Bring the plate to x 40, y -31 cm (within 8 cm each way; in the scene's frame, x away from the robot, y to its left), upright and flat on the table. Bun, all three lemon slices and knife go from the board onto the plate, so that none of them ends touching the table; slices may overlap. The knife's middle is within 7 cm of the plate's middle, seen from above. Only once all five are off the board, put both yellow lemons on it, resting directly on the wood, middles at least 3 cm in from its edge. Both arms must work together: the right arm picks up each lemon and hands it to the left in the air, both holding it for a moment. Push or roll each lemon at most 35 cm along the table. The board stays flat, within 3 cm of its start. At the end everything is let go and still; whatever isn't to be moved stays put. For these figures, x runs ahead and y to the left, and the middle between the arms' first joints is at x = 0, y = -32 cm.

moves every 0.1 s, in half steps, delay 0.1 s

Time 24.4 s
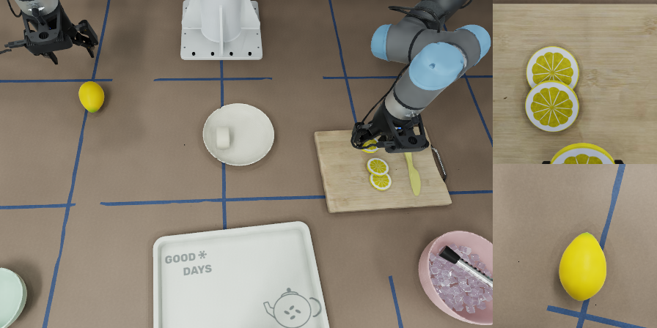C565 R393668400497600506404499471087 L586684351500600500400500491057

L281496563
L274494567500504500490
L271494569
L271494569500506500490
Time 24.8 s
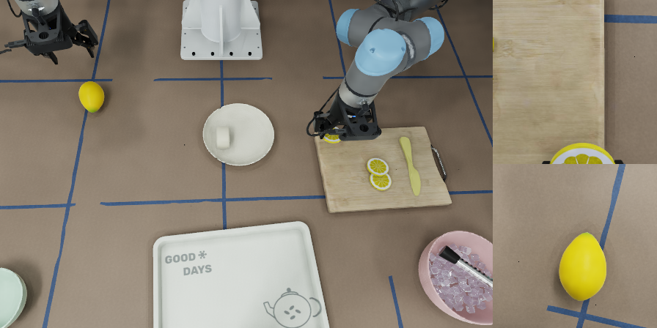C565 R393668400497600506404499471087 L560684358500600500400500492057

L271494569
L273494569
L276496568
L298512561500504500490
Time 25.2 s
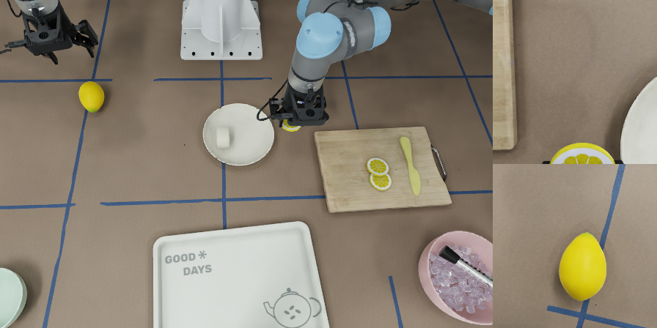C565 R393668400497600506404499471087 L530683367500600500400500494057

L319528554
L361552541
L395570529
L433572520
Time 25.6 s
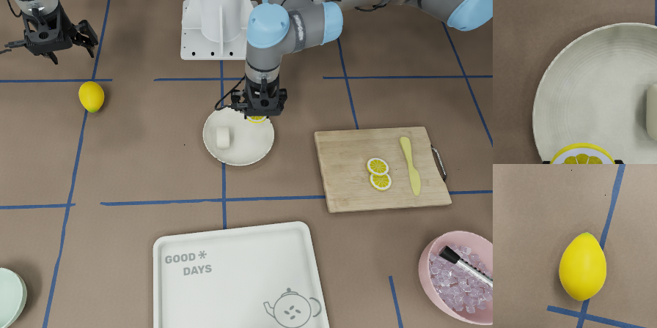C565 R393668400497600506404499471087 L512686372500600500400500495057

L460568512
L477550509
L488532505
L493520504
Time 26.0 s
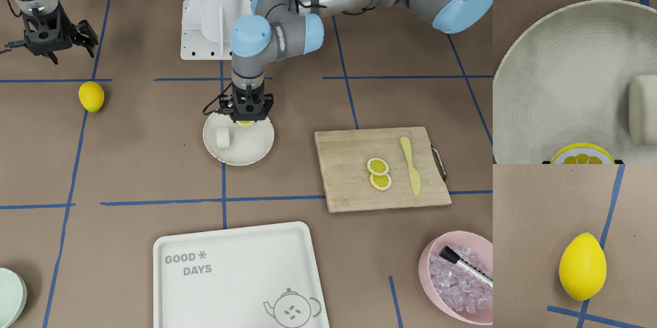C565 R393668400497600506404499471087 L506694373500600500400500495057

L495510503
L495506503
L495504503
L497502503
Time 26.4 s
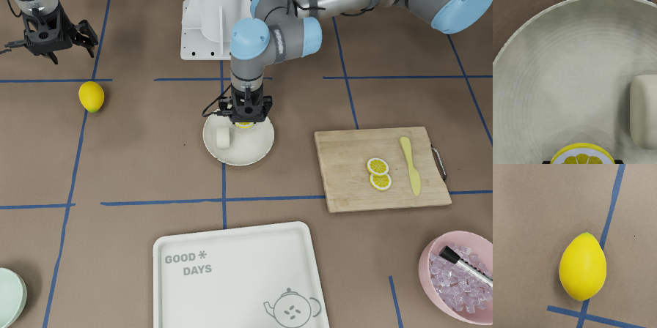C565 R393668400497600506404499471087 L505695373500600500400500495057

L497502503
L497502503
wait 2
L498500501500500500514
L499500502500500500511
L500500500500500500511
L500500500500500500511
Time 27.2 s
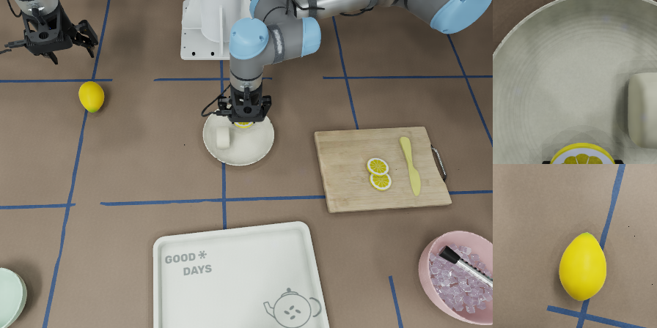C565 R393668400497600506404499471087 L505695374500600500400500495064

hold
hold
hold
hold
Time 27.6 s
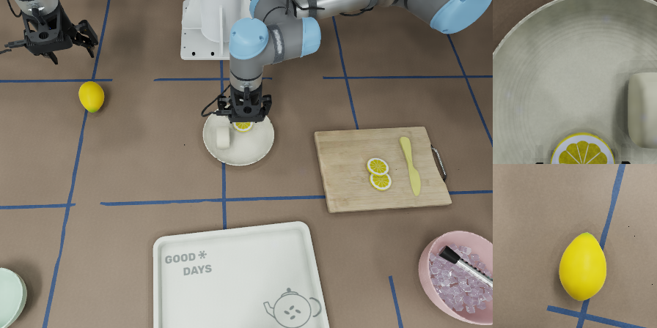C565 R393668400497600506404499471087 L505695374500600500400500496068

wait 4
L502484501
L504468499
L520438495
L535414491
L574416476504500499500
L606424466506500500500
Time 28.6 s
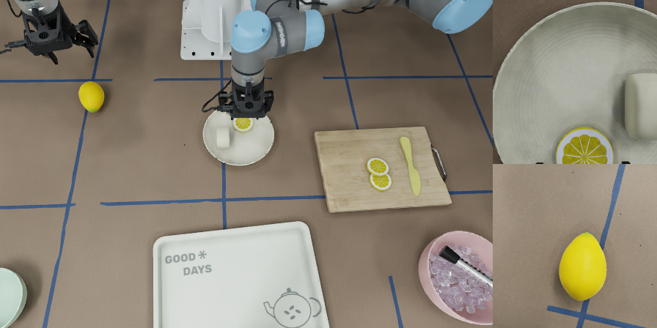C565 R393668400497600506404499471087 L506689373500600500400500496068

L647444449508500500500
L679460439510500501500
L700470430510500501505
L713476427512500501505
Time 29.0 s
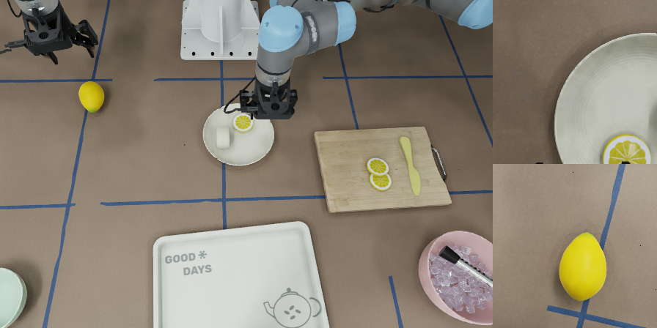C565 R393668400497600506404499471087 L522682368500600503400500496068

L718478424512500501507
L722480423512500501507
L722480423512500501500
L723480421512500501500
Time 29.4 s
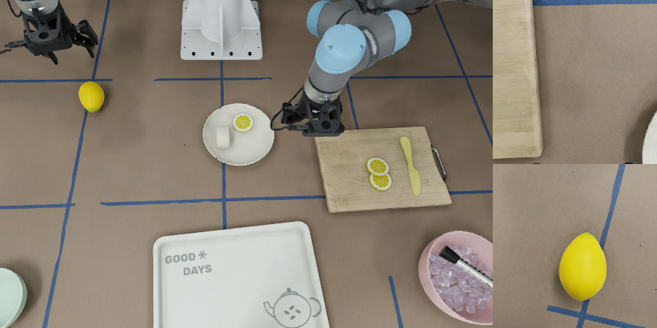C565 R393668400497600506404499471087 L547680359500600508400500496074

L725482422512498501500
L725482422512498501500
L708484430510498501505
L692484436510500501505
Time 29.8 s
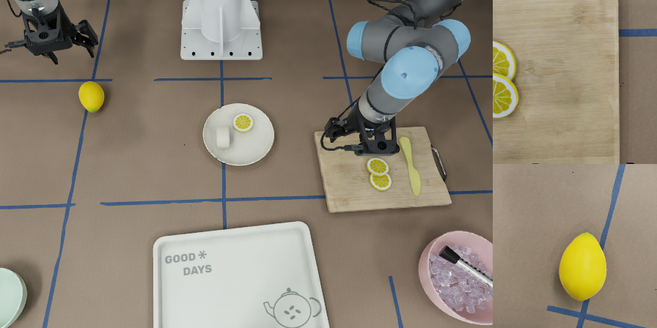C565 R393668400497600506404499471087 L577677348500599514400500496075

L654488449508500500505
L622490461506500500505
L581494475
L550496484
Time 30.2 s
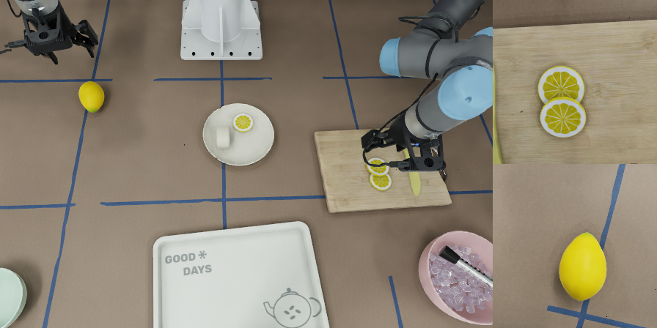C565 R393668400497600506404499471087 L593676343499599517400500496080

L529498493
L516500496
L509500498
L506500500
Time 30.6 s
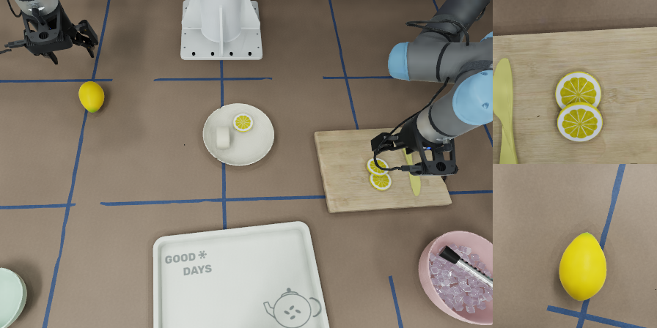C565 R393668400497600506404499471087 L597676341500598517400500496080

L504500499
L504500499
L504500501
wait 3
L502512499496498501500
L502526494490496499500
L499556489480492499500
L495586486469490498500
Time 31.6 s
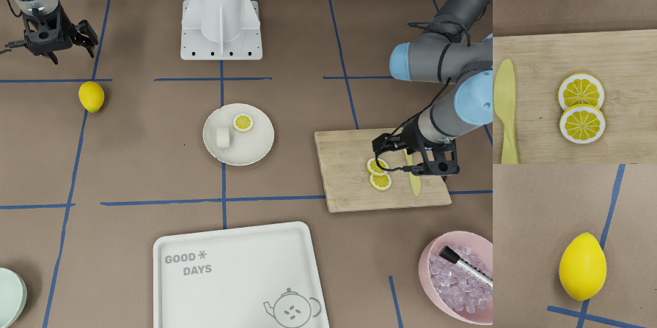C565 R393668400497600506404499471087 L598677341499599516400500495080

L495602486469490498500
L495612488473492499500
L496598493482494499500
L497582497488498499500
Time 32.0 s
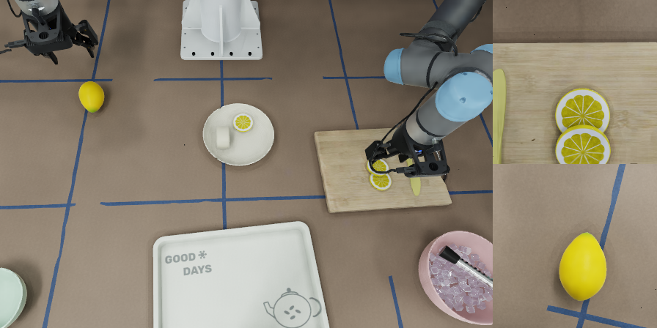C565 R393668400497600506404499471087 L597689339500600503400500491080

L498556499494498500500
L498536501
L498520501498500499463
L498510501500500500463
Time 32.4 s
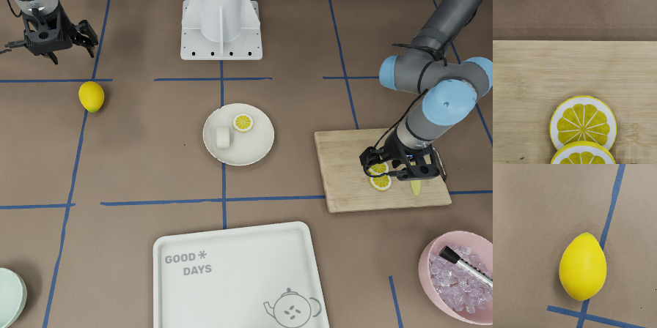C565 R393668400497600506404499471087 L597695339500600500400500490080

L499506502500500500463
L498504501
L498502501500500500479
L498502501500500500486
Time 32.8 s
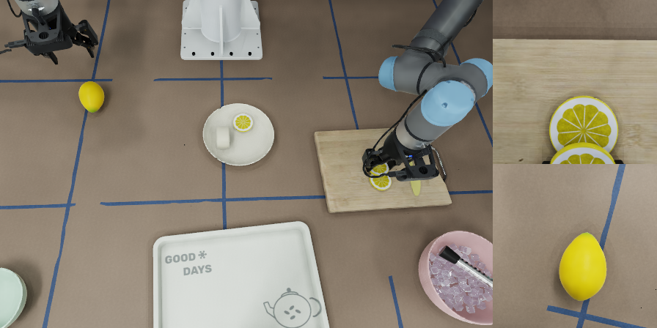C565 R393668400497600506404499471087 L597696339500600500401500490057

L498502501500502500486
L498502501500502500486
hold
hold
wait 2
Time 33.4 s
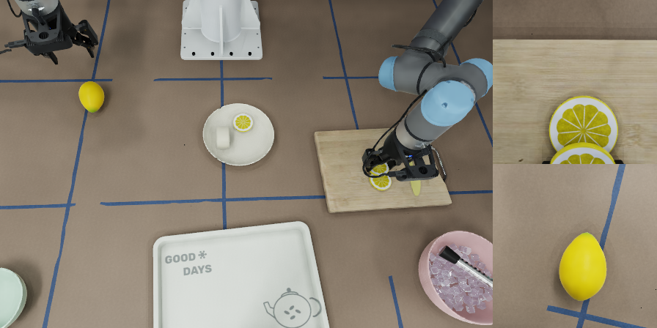C565 R393668400497600506404499471087 L597696339500600500400500491057

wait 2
L498490501
L498478501
L499456502
L500434500
L502432499
L502436499
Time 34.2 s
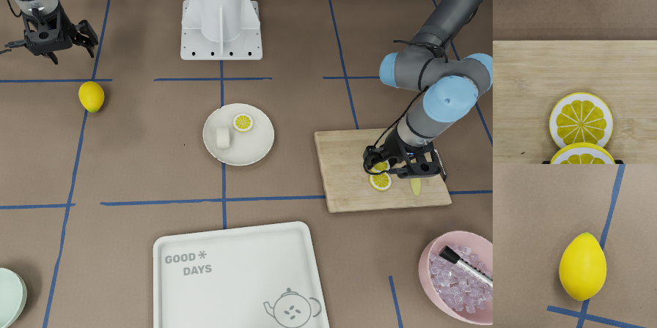C565 R393668400497600506404499471087 L597692339500600500400500491057

L502454499
L502470499
L501482498
L501490498
